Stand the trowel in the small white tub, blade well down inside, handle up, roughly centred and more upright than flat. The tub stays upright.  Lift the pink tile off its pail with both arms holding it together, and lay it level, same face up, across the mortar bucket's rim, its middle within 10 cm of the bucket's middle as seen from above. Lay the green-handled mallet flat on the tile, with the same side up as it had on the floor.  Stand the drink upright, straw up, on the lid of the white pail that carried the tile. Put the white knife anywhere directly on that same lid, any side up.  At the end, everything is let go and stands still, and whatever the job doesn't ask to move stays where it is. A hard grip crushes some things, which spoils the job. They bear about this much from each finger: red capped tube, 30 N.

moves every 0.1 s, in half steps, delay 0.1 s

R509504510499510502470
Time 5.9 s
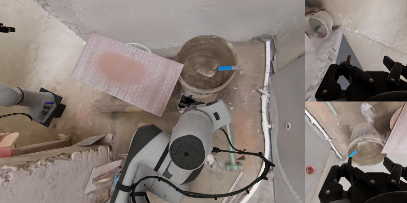C576 R514665274519588543408500540088e442619142 L270665379519589542408502538088e227619236

R520508519498520507470
R540516541495540514473
R562518560493558519484
R583522581490574524494
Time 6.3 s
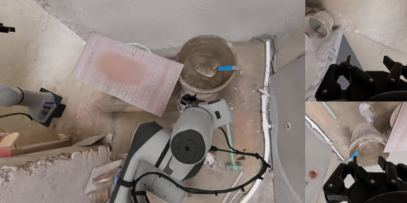C576 R517667276520590540415496553058e443614149 L270665379519589542408502538088e227619236

R596526598487584527500
R603532609486590531500
R605534616486592533500
R603536619487594535500
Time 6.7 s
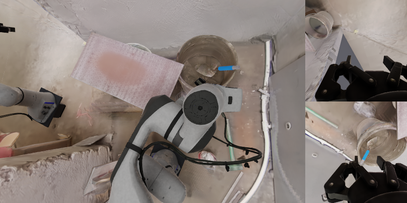C576 R529671286523594525447491584058e448600172 L270665379519589542408502538088e227619236

R603534617487594535500
R597532612487594537500
R597530610487594537500
R594530607487590535500
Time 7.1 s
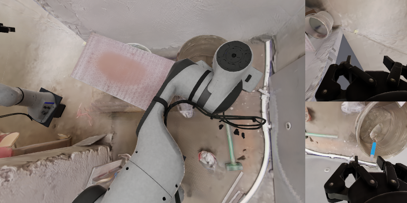C576 R542678301515598511493490599058e463593198 L270665379519589542408502538088e227619236

R595532604486588533500
R588540594487572527500
R582548585489558522500
R563546563492536515500
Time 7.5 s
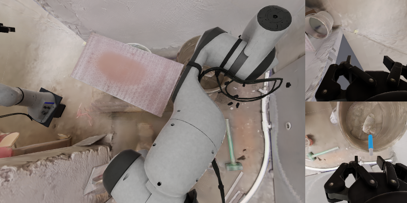C576 R553684313505600504529495596058e479594214 L270665379519589542408502538088e227619236

R548538547492522508500
R530516525493512504500
R518498512494508502500
R509486502496504501500
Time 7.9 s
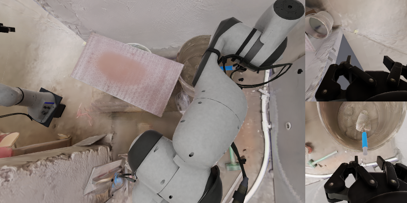C576 R559692320500600501539499592058e490599224 L270665379519589542408502538088e227619236

R503482497
R503484495
R501486496
R503488495
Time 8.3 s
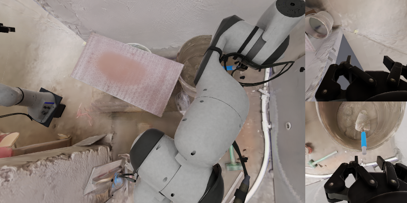C576 R560691321500600501540499592058e491600225 L270665379519589542408502538088e227619236

R501494498
hold
hold
hold
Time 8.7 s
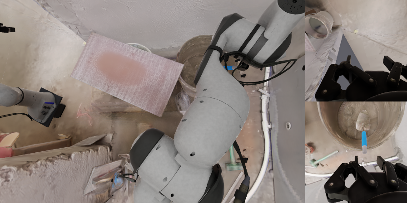C576 R560689320500600500541500591058e491600225 L270665379519589542408502538088e227619236

hold
R502520501500502500500
R503536503
R504568505500506500500
R506594507501508498500
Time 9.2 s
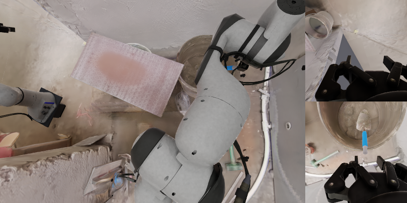C576 R560691320499600499542502591058e492600226 L270665379519589542408502538088e227619236

R507604509503506497500
R504604507503504497500
R502584506505502496500
R501564504505502495500
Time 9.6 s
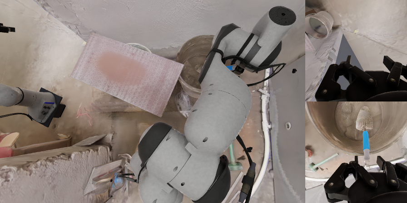C576 R561707321497600498544503590058e495603229 L270665379519589542408502538088e227619236

R503538503505502495500
R502518501505500495500
R502506501505500495460
R501502502505500495460
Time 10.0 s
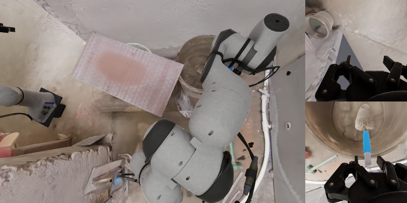C576 R561712321497600498545503589056e497605231 L270665379519589542408502538088e227619236

R500502500505500495460
R500502500505500495460
R499502498503500495466
R497500497503500497475
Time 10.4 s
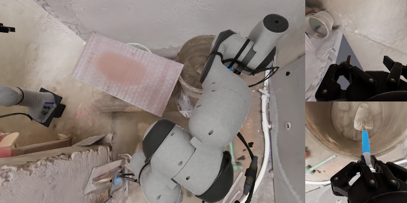C576 R561712321498600499545502589022e497604231 L270665379519589542408502538088e227619236

R499498496503500497479
R499498496501500498479
R499498496502500499479
hold
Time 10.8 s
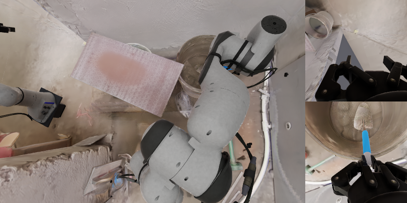C576 R561712321500600500545500589020e496604230 L270665379519589542408502538088e227619236

hold
hold
hold
hold
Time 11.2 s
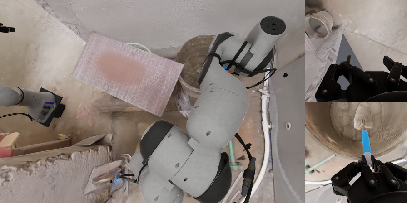C576 R561712321500600500545500589020e496604230 L270665379519589542408502538088e227619236

hold
hold
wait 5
R498478501499496498490
R496458501500494494490
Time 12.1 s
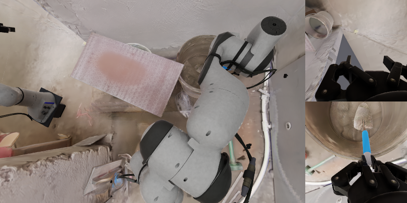C576 R561712321500600500545500589020e495603230 L270665379519589542408502538088e227619236

R491412505503486489490
R485372506503482482490
R476336504504476478490
R471316502503474474490
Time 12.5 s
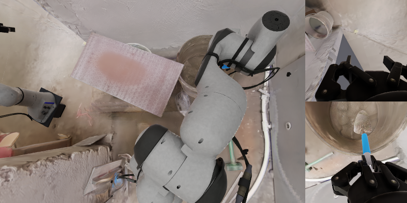C576 R561701323505600504540494591020e491601226 L270665379519589542408502538088e227619236

R471308500503472472490
R470308498502472470490
R471312500502470470490
R470316504502470470490
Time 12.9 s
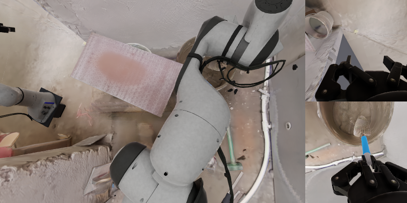C576 R556669323518598511525485596020e479595215 L270665379519589542408502538088e227619236

R455322508504466468490
R440328515505460467490
R408350521507452465490
R383368526509444464490
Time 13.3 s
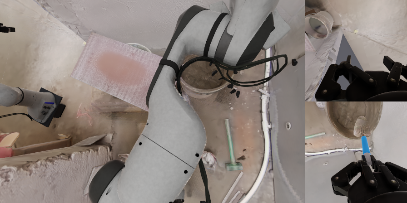C576 R547643324529593521503477597020e469592205 L270665379519589542408502538088e227619236

R357404529511438466490
R341434532513436465490
R331460532516434467490
R324476532517434470490
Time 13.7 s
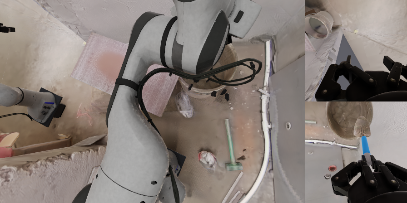C576 R527630328534588534474474593020e461592196 L270665379519589542408502538088e227619236

R321482529515434473490
R321480527517434472490
R318480525517434472490
R318478524518434474490
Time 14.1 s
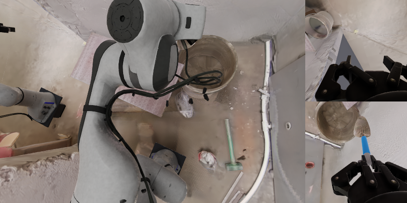C576 R496626332529580553438474574020e454594182 L270665379519589542408502538088e227619236

R316480524518434474490
R316480524518436476490
R314482527518436476490
R312484527516436477490
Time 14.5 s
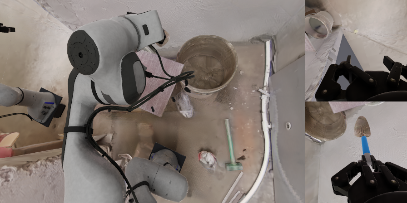C576 R468625334518573566415478548020e454596174 L270665379519589542408502538088e227619236

R311486530517436479490
R308486533517436481490
R307488537517436481490
R304490542516436483490
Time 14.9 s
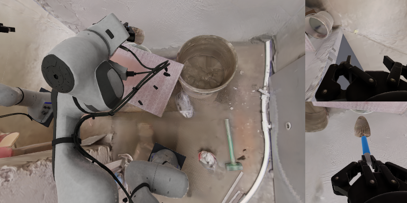C576 R441624335503567574403485517020e457596173 L270665379519589542408502538088e227619236

R302494549514436484490
R299496554515436486490
R297494562513438486490
R293492570513438488490
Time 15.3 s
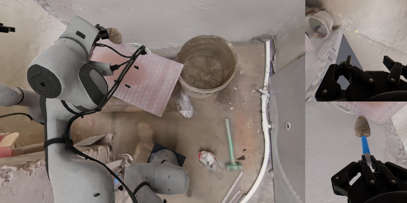C576 R414626337485563576401493486020e460594179 L270665379519589542408502538088e227619236

R291492577512438490490
R288494582510438493490
R287496586510438493490
R286498590511440495490
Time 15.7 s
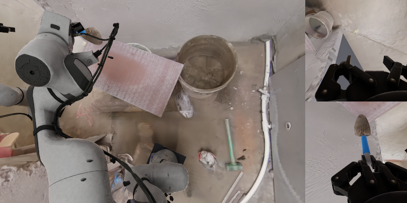C576 R391627342470562572408500461020e461592192 L270665379519589542408502538088e227619236

R290498589511442495490
R292498589510444497490
R313494583508450498490
R332492576508454500490
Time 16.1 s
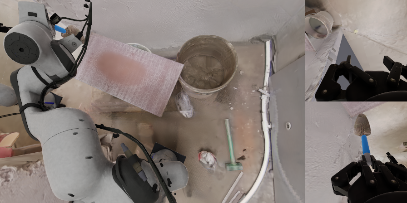C576 R361630351452562562424507435020e456594213 L270665379519589542408502538088e227619236

R368492563504464501490
R394490552502472501490
R426488539502482501490
R449484527501488502490
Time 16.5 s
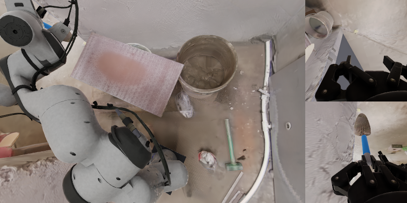C576 R348631356445561557433509426020e452598226 L270665379519589542408502538088e227619236

R464484520501492502490
R473486514501494502490
R475488513
R476492511
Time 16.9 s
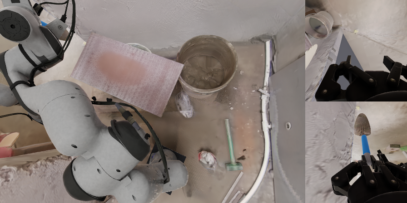C576 R346630358444561555435509424020e451600229 L270665379519589542408502538088e227619236

R478492512
R487492512
R492492510
R499494504
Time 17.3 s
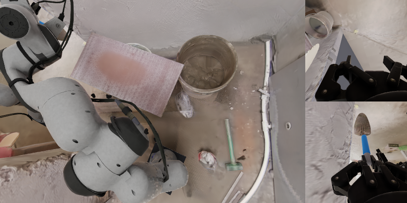C576 R343630359442561554437508423020e450601231 L270665379519589542408502538088e227619236

hold
R503498497
R503500495
R503502497
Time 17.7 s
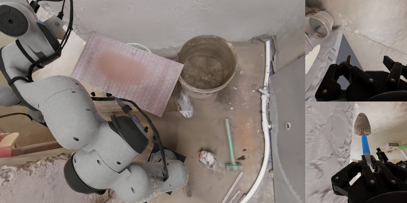C576 R342629360442560554437508423020e450601232 L270665379519589542408502538088e227619236

R503502497
R505502496
R503502497
R503502497
R503502497
R503502497
R503502497
R503502497
R503502497
R503502497
R503500497
R503500497
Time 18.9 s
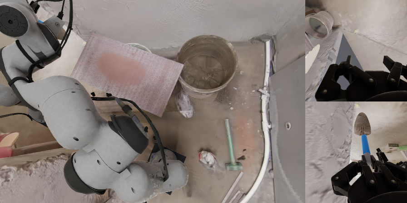C576 R342629360442561554437509423020e450601232 L270665379519589542408502538088e227619236

R503498497
R504498499
hold
hold
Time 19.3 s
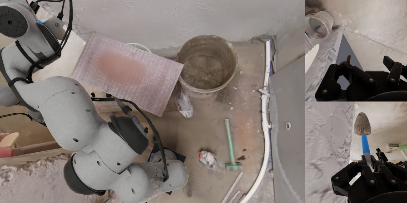C576 R343629359442561554437508423020e450601232 L270665379519589542408502538088e227619236

hold
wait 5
R495520505496498495490
R491540511493494490490
R481584520483490478490
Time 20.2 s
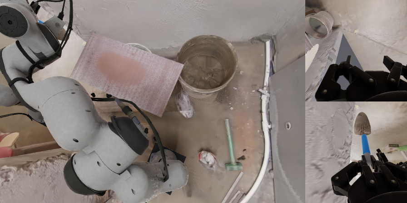C576 R343630359443562554437509423020e450601232 L270665379519589542408502538088e227619236

R468616534477486469490
R454640544474482468490
R442652551474482468490
R438654553480482472490
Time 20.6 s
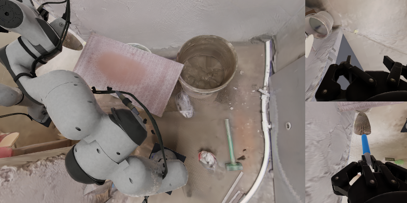C576 R344647359452577543443510418020e447606238 L270665379519589542408502538088e227619236

R439652550482484474490
R443644543486486479490
R450638537488486480490
R455628531491488484490
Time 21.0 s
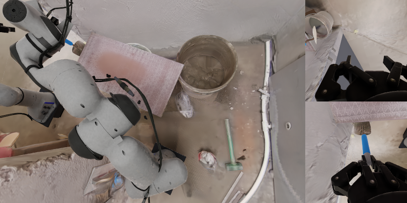C576 R339670363463587532449509414020e439617250 L270665379519589542408502538088e227619236

R460624528494488485490
R463622523496488485490
R464622520496488485490
R466624518496488485490
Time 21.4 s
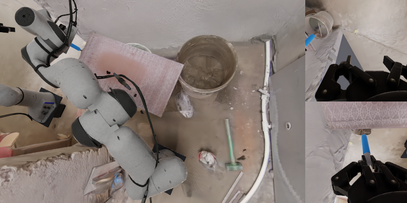C576 R336691366470592526453510412020e432629257 L270665379519589542408502538088e227619236

R466624518496488487490
R467622517496490487490
R469620517496490487490
R471600514497490488490
